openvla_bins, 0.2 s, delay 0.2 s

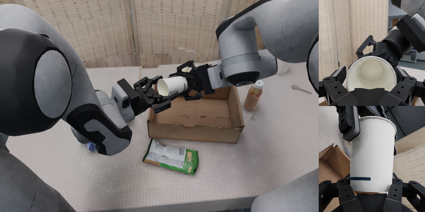R 55 -77 842, -83 15 53, -28 -95 -16, 50. L 30 -69 792, 83 -46 32, 56 61 -55, 85. Camera 825, -3 -65 -76

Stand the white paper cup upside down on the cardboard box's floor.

128 128 128 128 128 128 150 94 143 119 120 120 133 255
